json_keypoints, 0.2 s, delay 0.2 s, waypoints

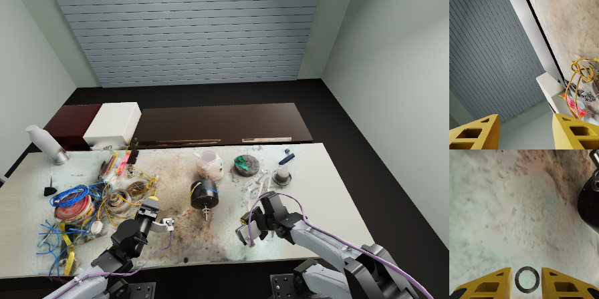R 209 -129 66, 27 62 -73, 69 41 60, 18. L 272 216 162, 97 -11 -21, -14 45 -88, 36. Camera -88 -46 847, 67 -2 -75, -5 -100 -1
{"right": {"points": [176.4, -203.9, 154.5, 196.1, -136.9, 55.1, 221.9, -121.6, 77.7]}, "left": {"points": [155.2, 229.1, 187.6, 267.8, 229.0, 137.6, 275.8, 203.6, 186.9]}}

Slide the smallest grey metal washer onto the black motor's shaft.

{"right": {"points": [160.1, -143.8, 177.8, 224.5, -75.5, 101.1, 230.8, -58.0, 129.4]}, "left": {"points": [155.0, 228.8, 187.4, 267.4, 229.3, 136.9, 275.7, 203.5, 186.9]}}
